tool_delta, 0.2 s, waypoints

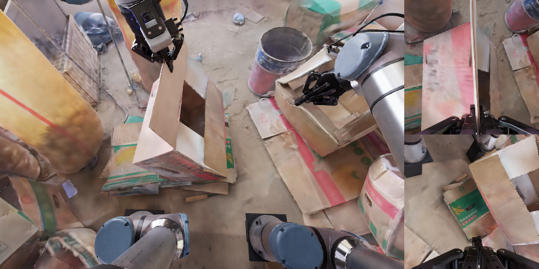R 306 440 323, -51 86 2, -74 -45 49, 0. L -96 330 357, 17 99 0, 98 -17 -6, 5. Camera 945, -1 91 42, 100 1 0

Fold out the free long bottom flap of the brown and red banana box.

R500500500499499499499 L500504505499499499495
